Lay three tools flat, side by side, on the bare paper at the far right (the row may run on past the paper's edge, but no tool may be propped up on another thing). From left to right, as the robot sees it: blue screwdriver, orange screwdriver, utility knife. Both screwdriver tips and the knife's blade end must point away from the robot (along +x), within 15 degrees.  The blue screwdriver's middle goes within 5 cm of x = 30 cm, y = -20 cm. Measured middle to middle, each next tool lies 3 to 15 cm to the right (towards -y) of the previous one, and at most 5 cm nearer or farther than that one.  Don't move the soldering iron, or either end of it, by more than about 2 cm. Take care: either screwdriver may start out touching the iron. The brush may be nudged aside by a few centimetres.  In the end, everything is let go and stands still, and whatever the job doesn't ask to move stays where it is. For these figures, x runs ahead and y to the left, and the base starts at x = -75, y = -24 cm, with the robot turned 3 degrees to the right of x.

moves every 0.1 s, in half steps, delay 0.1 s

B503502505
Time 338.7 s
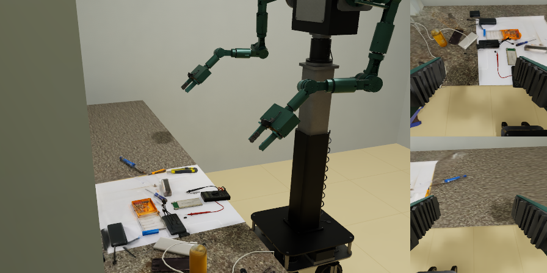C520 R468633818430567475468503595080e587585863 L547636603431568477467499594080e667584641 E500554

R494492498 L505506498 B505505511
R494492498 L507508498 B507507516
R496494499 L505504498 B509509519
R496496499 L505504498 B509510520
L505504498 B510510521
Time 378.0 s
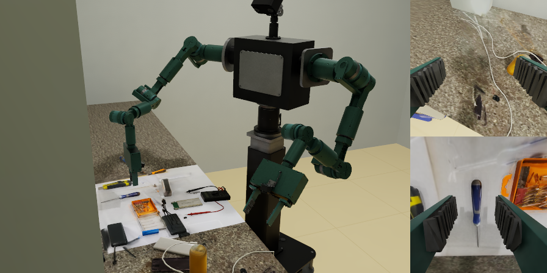C520 R417703655500600500538500408041e434624723 L537656504446568450431499573080e620648573 E500554

R454482514496500527500e471494536
R452480518492500531500e463490548
R461480526491498533500e457484556
R478484537491494530500e455480562
R497492550492490526500e455474568
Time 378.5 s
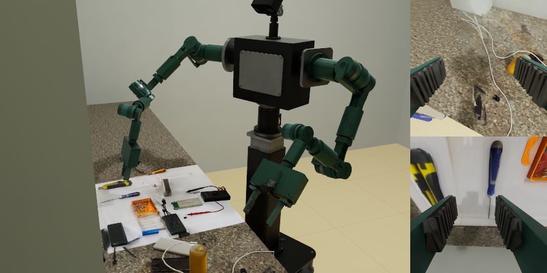C520 R407697659473596493538504408041e426621734 L537656504446568450431499573080e620648573 E500554

R518502565492488520500e455470570
R543512582495486511500e458464573
R560518602497486503500e461460573
R575522621498490496500e465458572
R582520631501492490500e470456566
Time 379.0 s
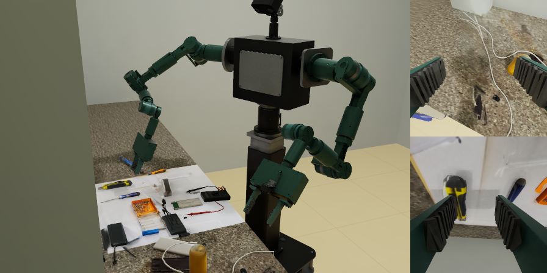C520 R417699680463591483547502412041e414613753 L537656504446568450431499572080e621648573 E500554

R582516634505494486500e476458560
R576508628507496484500e481462551
R566502610508498486500e487468540
R550498584507500490500e492476528
R528498552504502493500e495484517
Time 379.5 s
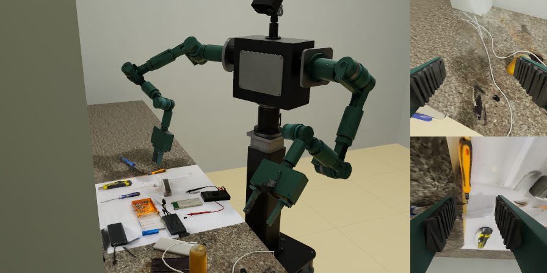C520 R438702713476596486551500414041e409604767 L537656504446568450431499573080e621648573 E500554

R510498518e499492507
hold
hold
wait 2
R499508501500502500500
R499518501500504500500
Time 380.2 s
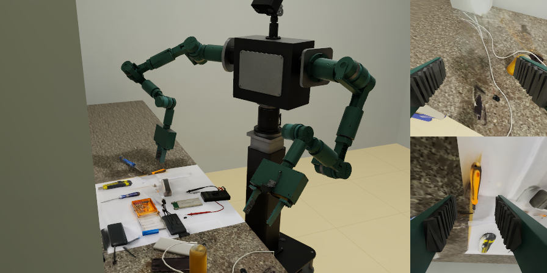C520 R441702717478597487550500413041e408602769 L537656504446568450431499573080e621648573 E500554

R500522503499506501500
R500522503
R500522503500504500500
R500522503e502504486
R501522501e501502484
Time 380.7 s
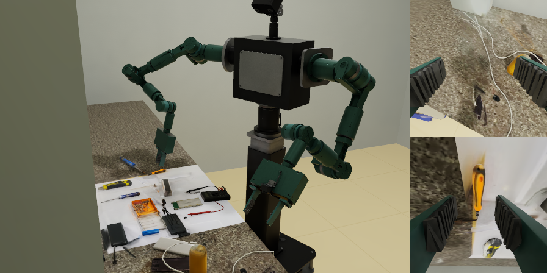C520 R440708718477597488546500411041e410605768 L537656504446568450431499573080e621648573 E500554

R500522497
R501524499
R501522501
R500518500
R500516500
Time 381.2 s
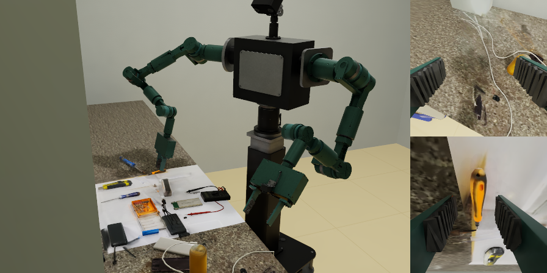C520 R440714718477597488546500411041e411607767 L537656504446568450431499573080e621648573 E500554

R500510500
R501506499
R501502499500500500460
R500500500500500500460
R501500501500500500468
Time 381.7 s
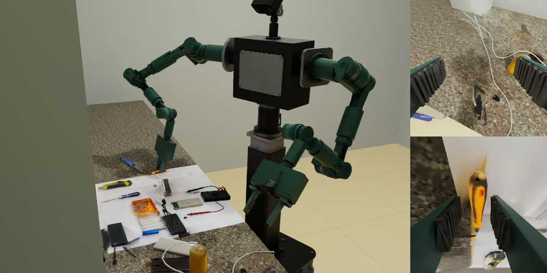C520 R440716718477597488546500411026e411609766 L537656504446568450431499573080e621648573 E500554

R500500500500500500479
R500500500500500500482
R500500500500500500482
R500498500500500500482
R500488500
R500480500
R501478499
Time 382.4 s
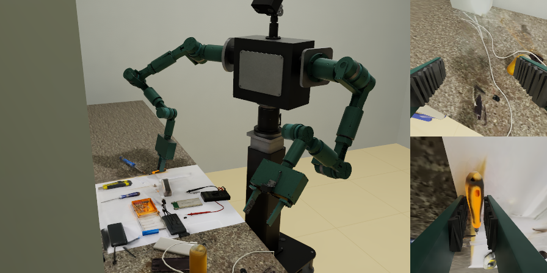C520 R441716718477597488546500411018e411608766 L537656504446568450431499573080e621648573 E500554

R500476500
R500476500e490480490
R500476500e491478489
R499476499
R499476499
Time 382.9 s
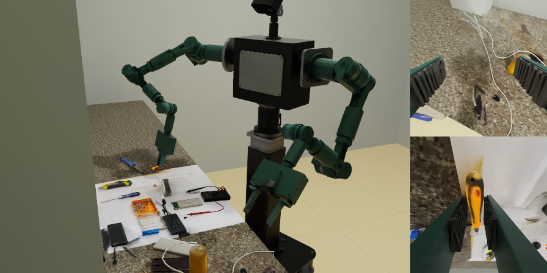C520 R441709718477597488546500411018e409604765 L537656504446568450431499573080e621648573 E500554

R500476500
R500476500
R499476499
R500476500
R500476500e491476489
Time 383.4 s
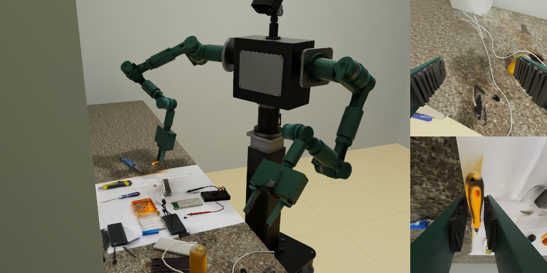C520 R441703718477597488546500411018e408600765 L537656504446568450431499573080e621648573 E500554

R499476499e491474486
R499476499
R500476500
R499486499
hold
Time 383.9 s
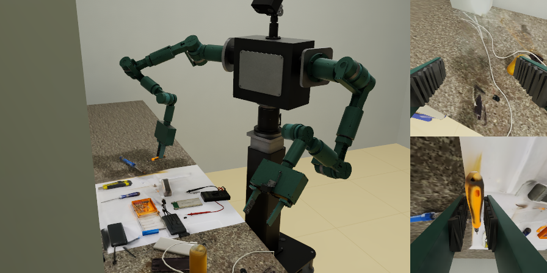C520 R441697718477597488546500411018e406596764 L537656504446568450431499573080e621648573 E500554

hold
hold
R494502492e501502496
R481506468499500504490e503508489
R460510437497498509490e507520479
R444514411496498510490e509526473
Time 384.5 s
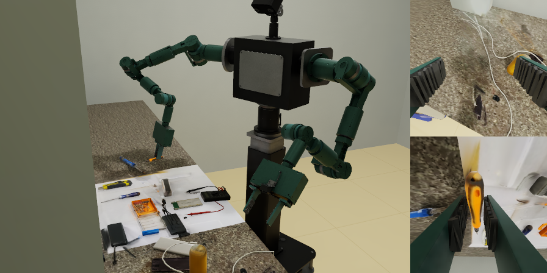C520 R437698713474596487546501411018e406597762 L537656504446568450431499573080e620648573 E500554

R432514394496500510490e512532467
R426510383496500507490e517536461
R424508383497504506490e520538458
R425508396500506503490e523540456
R433508408500506497490e524538457
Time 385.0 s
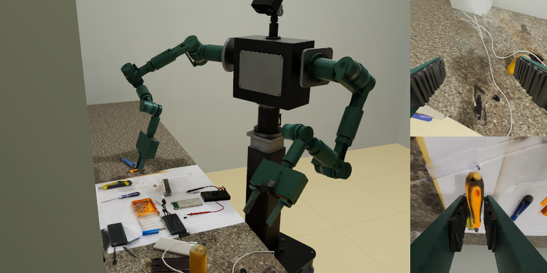C520 R417701684467593485546502411018e411606753 L537656504446568450431499573080e620648573 E500554

R443510424501508493490e527536460
R455512440503508491490e527534460
R466514454503508489490e526528464
R478516468501506487490e521522473
R487514479501504490490e517516480
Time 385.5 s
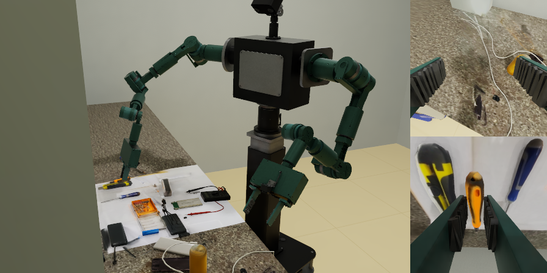C520 R403704667473596489540501409018e417615743 L537656504446568450431499573080e620648573 E500554

R496508490500504494490e511510488
R500502497e504504496
hold
hold
hold
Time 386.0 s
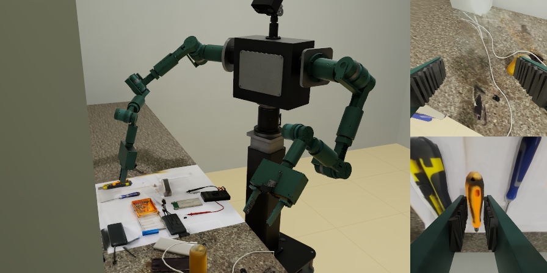C520 R402706665477597490539499408018e419617741 L537656504446568450431499573080e620648573 E500554

hold
R496506496
R491512495503498500490
R493514496
R493514496
R496518496
R500524500
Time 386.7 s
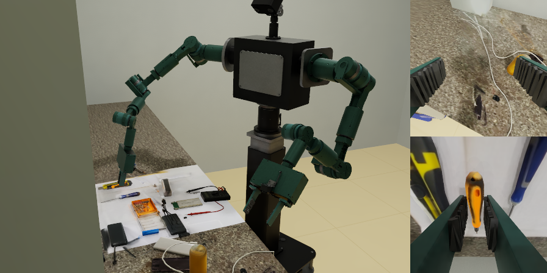C520 R400710664477597491539500408018e421618739 L537656504446568450431499573080e620648573 E500554

R501524501
R501524501
R501518499
R501514499
R500510500
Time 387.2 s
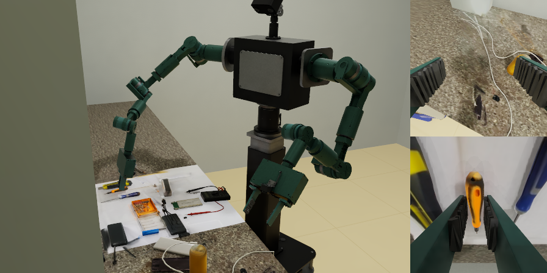C520 R400715664477597490539500408018e423620738 L537656504446568450431499573080e620648573 E500554

R500506500
R500502500500500500517
R501500501500500500517
R501500501500500500514
hold
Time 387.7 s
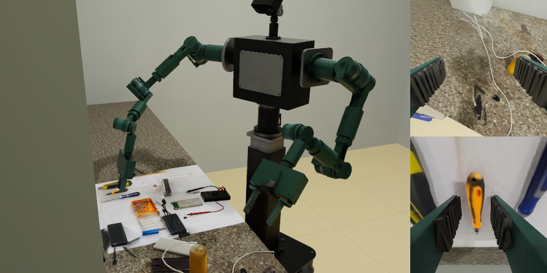C520 R400716664477597490539500408033e423621737 L537656504446568450431499573080e620648573 E500554

hold
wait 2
R500492500
R500482500
R500478500
R499478501
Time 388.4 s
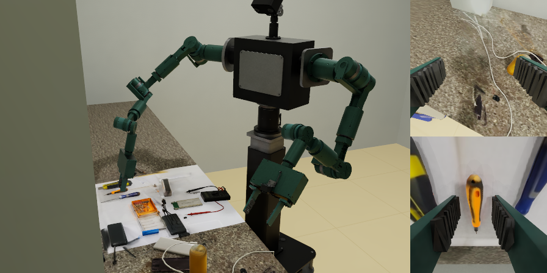C520 R401715664477597490539500408035e423620738 L537656504446568450431499573080e620648573 E500554

R499478499
R499478499
R500478500
R500478500
R499478499
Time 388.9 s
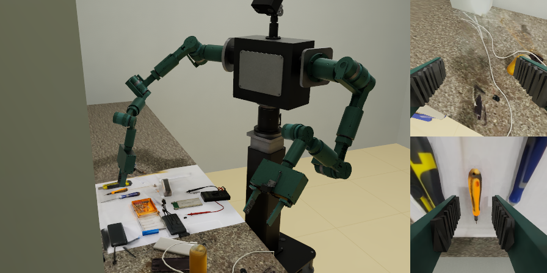C520 R401709664477597490539500408035e421618739 L537656504446568450431499573080e620648573 E500554

R497478500
R500488500
hold
hold
hold
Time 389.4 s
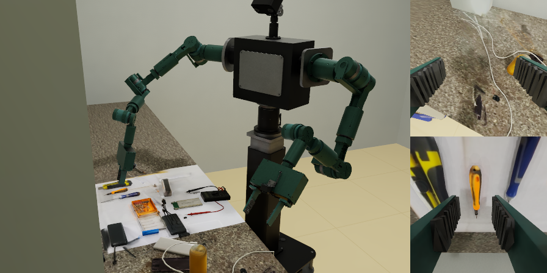C520 R401706664477597490539500408035e419616741 L537656504446568450431499573080e621648573 E500554

R493494510e495496511
R478482537499504499500e481490540
R461464573498506496500e468482577
R450446599498506496500e461468604
R449430611e460452617
R454420614500500503500e466442617
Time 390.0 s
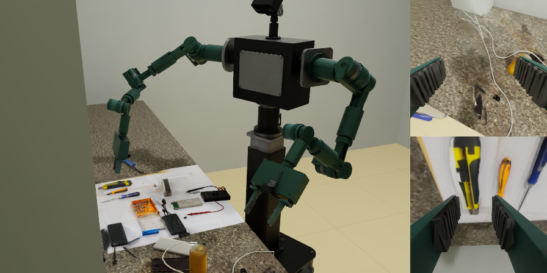C520 R393696679479597489536497407035e413611755 L537656504447568450431499572080e621648574 E500554

R467422604501496504500e474438602
R479436585504494504500e483444578
R488458553503496503500e491462544
R495484520e496484516
R499498504
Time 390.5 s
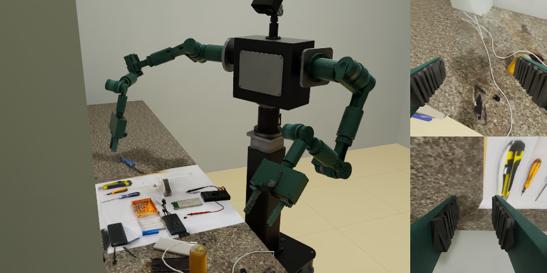C520 R386680701477597490539500408035e407599777 L537655504446568450431499572080e621648573 E500554

hold
hold
hold
hold
hold
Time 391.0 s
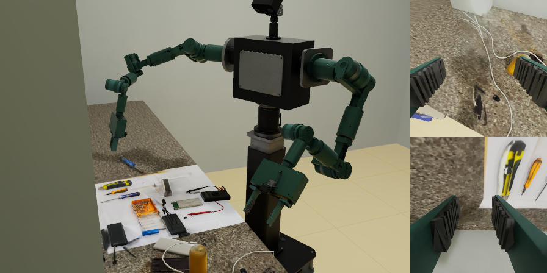C520 R386680701477597490539500408035e407598777 L537655504446568450431499572080e621648573 E500554

hold
hold
hold
hold
hold
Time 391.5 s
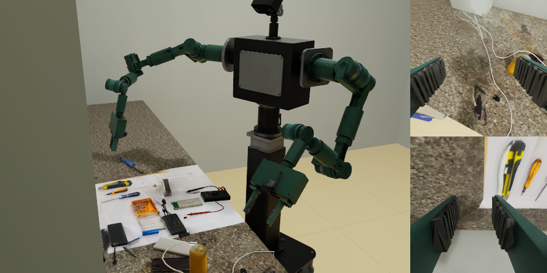C520 R386680701477597490539500408035e407598777 L537655504446568450431499572080e621648573 E500554

hold
hold
hold
